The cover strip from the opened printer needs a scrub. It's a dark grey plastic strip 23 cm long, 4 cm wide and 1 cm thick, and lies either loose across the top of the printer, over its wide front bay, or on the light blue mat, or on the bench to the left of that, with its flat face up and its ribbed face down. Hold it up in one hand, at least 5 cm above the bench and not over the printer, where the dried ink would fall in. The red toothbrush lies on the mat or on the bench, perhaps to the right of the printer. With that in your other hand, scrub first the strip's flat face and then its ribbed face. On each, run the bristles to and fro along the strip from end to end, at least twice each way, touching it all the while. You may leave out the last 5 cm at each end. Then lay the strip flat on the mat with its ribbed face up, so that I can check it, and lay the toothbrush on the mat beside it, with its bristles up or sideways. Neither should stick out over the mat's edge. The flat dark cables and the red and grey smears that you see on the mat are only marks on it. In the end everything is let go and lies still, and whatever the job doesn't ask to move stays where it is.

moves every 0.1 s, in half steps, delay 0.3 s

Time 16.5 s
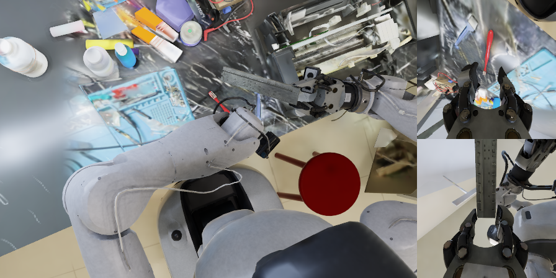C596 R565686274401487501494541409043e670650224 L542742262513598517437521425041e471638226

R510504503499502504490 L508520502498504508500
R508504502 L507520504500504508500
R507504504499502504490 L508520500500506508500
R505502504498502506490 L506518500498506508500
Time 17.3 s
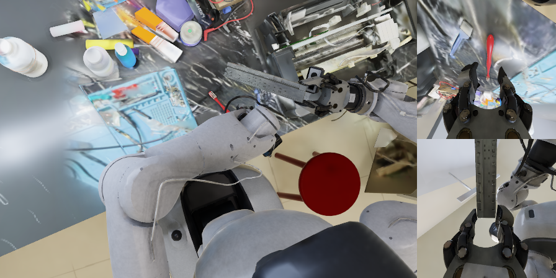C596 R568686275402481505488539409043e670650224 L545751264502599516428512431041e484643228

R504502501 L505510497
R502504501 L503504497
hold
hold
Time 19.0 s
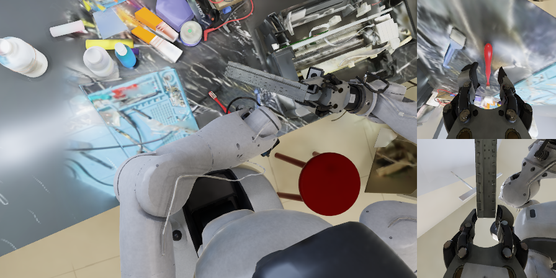C596 R569687276402479507486539409043e670651225 L546759264498599515426509433041e489649229

L501514502
L504510501e496518499
L502506501e494514498
L502504501
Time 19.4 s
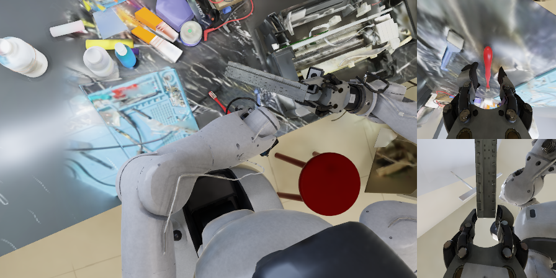C596 R569687276402479507486539409043e670651225 L546762264498599515426509433041e489651229

L502504501
L502504501
L502504501
hold
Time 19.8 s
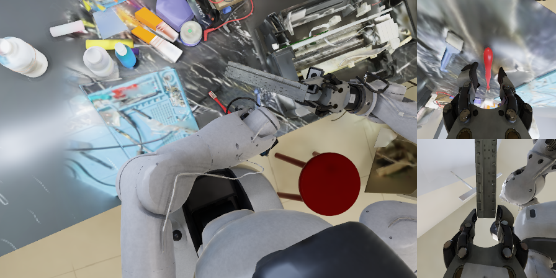C596 R569687276402479507486539409043e670651225 L546762264498599515426508433041e489652229

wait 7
L502504501501500498460
L502504501501500498460
L500504500500500500472
L498502499500500500488
L498502499500500500488
L498502499500500500488
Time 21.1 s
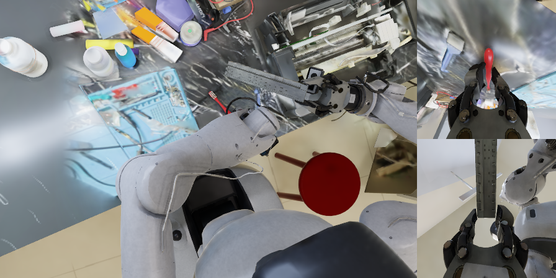C596 R569687276402479507486539409043e670651225 L546763264498599516426509434013e489652229

L498486499
L499472498
L501446502
L501428504
L502432507
R493504494516492496490 L496450501499504496490
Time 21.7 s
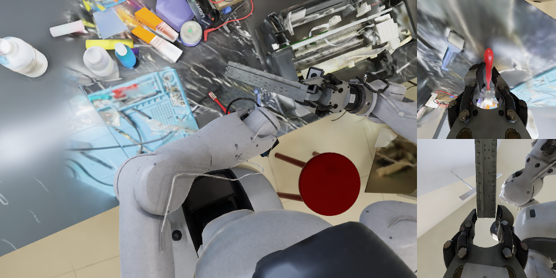C596 R569687276402479507486538409043e670651225 L546760263498599515426509433013e488650229

R489510488531486494490 L489462495498506491490
R488506492537484496490 L481464493497506489490
R488506490537484496490 L481464488497508489490
R489502488538484492490 L477464487497508489490e460452486
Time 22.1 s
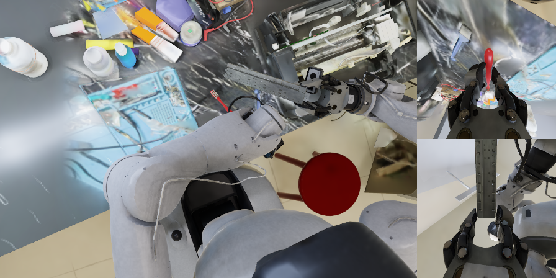C596 R569688274402481501490545411043e670652225 L545749263500599514425510434013e484643228

R492502485538486490490 L477464485496508486490e465444484
R491500487537484494490 L470466489497508489490
R491502489535482493490 L468468487495508488490
R485504494535480495490 L471470483493510488490
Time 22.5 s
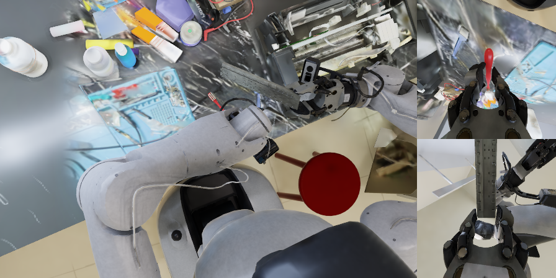C596 R566690271402489485504566425043e668656228 L542743259510599510423514438013e474637226

R482504497534478497490 L473470484496510486490e465460477
R480506498534476497490 L474470480496510486490e469454477
R480506498534476497490 L467472478495512488490
R478508498532476499490 L469474477491510487490
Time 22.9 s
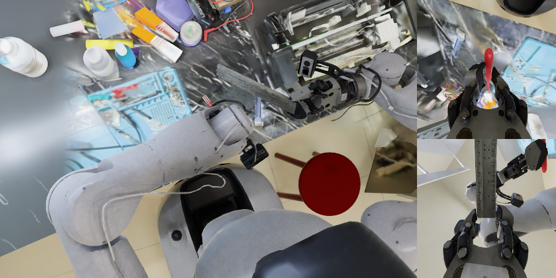C596 R565693268405499470517582445043e667660231 L537738256520598504421519442013e465631223

R476510495532474499490 L470476475489510487490
R474510495531474501490 L470476473491512489490e474472476
R472510496531474501490 L469476470491512489490e482468476
R473512494531474501490 L465476469488512492490
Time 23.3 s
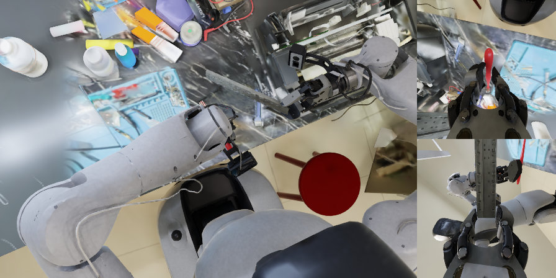C596 R561696266412511454528591469043e662666236 L532733250530595496419524447013e458626218

R473510494533474501490 L465478469485512494490
R473510492531472501490 L468478466488512492490
R473510492529472500490 L468478466490510493490
R471512492529470500490 L469480462488512492490
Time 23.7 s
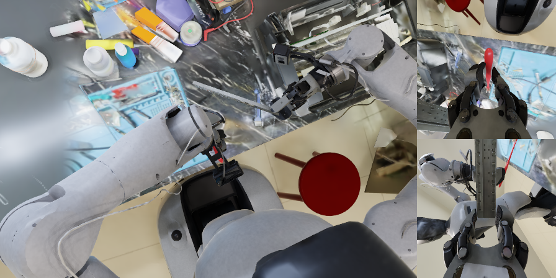C596 R557700264422524442533594495043e656671243 L526729243536592484416525452013e453622213

R474512490527470500490e459488542 L471482465488512492490
R472510490528470498490e461462547 L468486466488510492490
R477512491528468496490 L468486466490512491490
R477508493528468496490 L470486466490512491490
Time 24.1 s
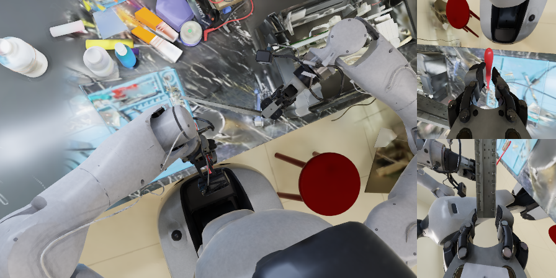C596 R552704262436537433532592521043e648673250 L520725235540587472413526457013e449620210

R477510493526468495490 L472486467490510493490
R477508491524466495490 L473488469490510493490
R477508491525466493490 L475488472490510491490
R477506493525466493490 L476490476490510491490
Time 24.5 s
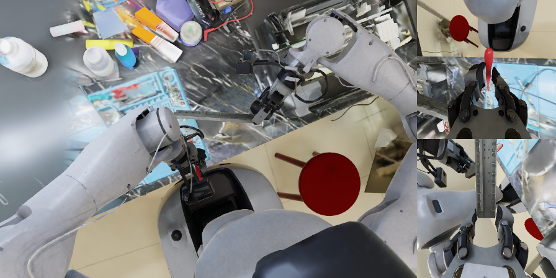C596 R547707259454553429527585546043e639665260 L514722226543581460412528462013e445620207

R479506492525466493490 L478492477490510491490
R479508494523466492490 L483496480488510490490
R479506494523464492490 L484496485488510490490
R487502496514478494490 L488494499495506496490
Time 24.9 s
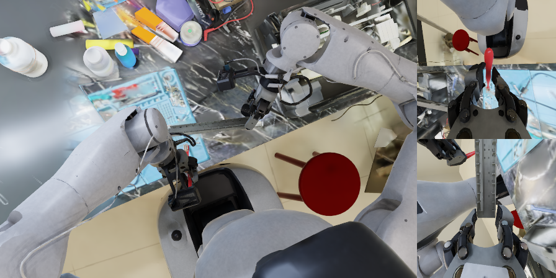C596 R544710257472565429519576562043e629656266 L509721221545575452411531467013e443621205

R494498500507494498490 L491490510
Re492466498 L492488512
Re490460497 L492490512
R501496502 L495490511
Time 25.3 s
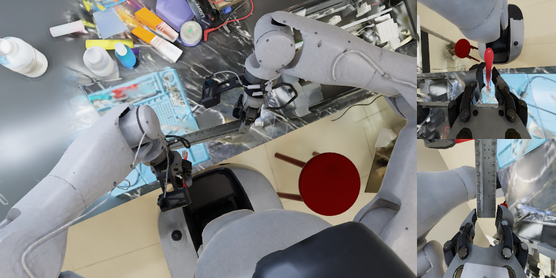C596 R541711256488574434510567574043e619647269 L507719218546570444411533469013e443622206

L495490511
L495488511
Re490470497 L495492509
Re490470497 L498496506
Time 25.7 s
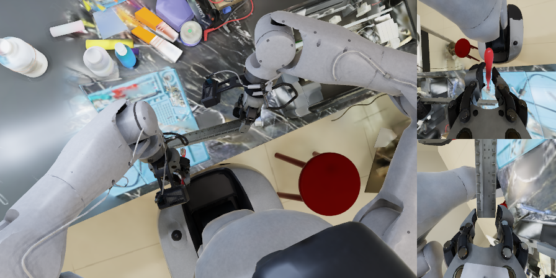C596 R541711256488575435510567574043e618642269 L505718220545570445411533469013e443622206

hold
hold
hold
hold
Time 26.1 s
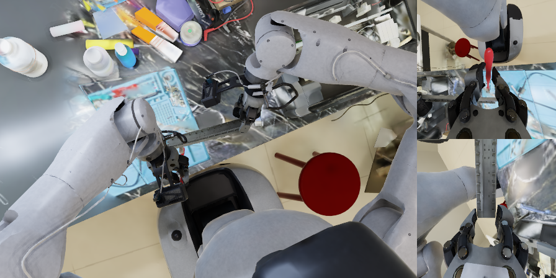C596 R541711256488575435510567574043e617640269 L505717221545570445411533469013e443621205

hold
hold
hold
hold
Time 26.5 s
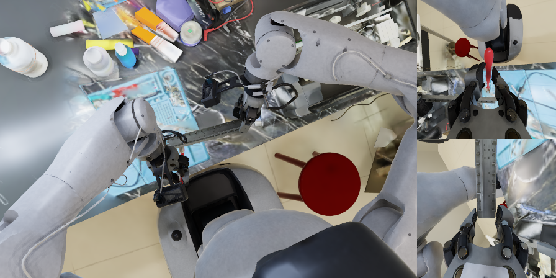C596 R541711256488575434510567574043e617640269 L505717221545570445411533469013e443621205

hold
L492490514
L482480528499500498490
L483482530
L488488521
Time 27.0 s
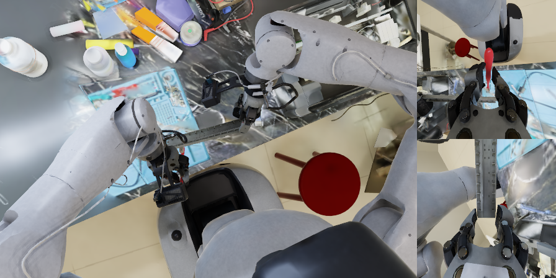C596 R541711256488574434510567574043e617640269 L504716221545570444411533470013e443621205

L508486515
L527482516
L547474516
L559470519
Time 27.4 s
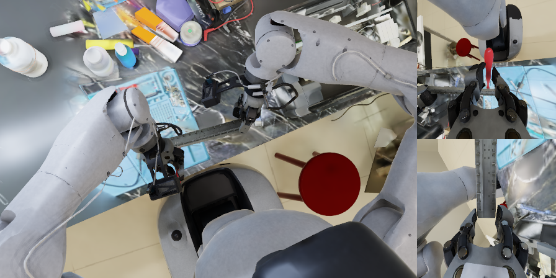C596 R541711256488574434510567574043e617640269 L502713226546569444411534469013e444620206

L565470521
L565472519
L565472519
L563470518
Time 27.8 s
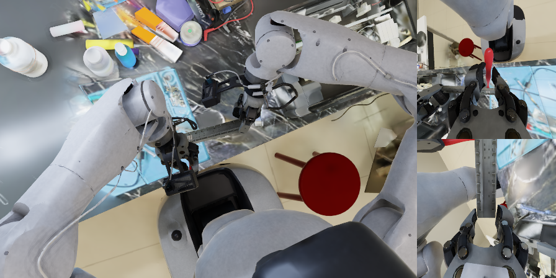C596 R541711256487574434510567574043e617640269 L514707229546569444411534469013e450619209

L565470519
L565472519
L565472519
L554478515
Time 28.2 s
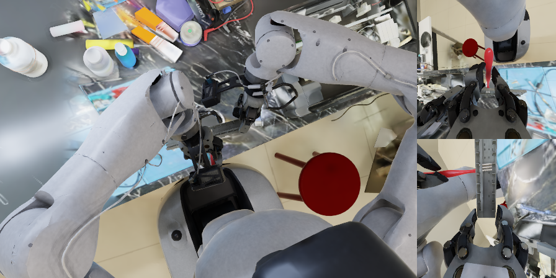C596 R541711256487574434510567574043e617640269 L527701233546569444411534469013e457617213

L544482513
L507498504
L478510496
L449522489
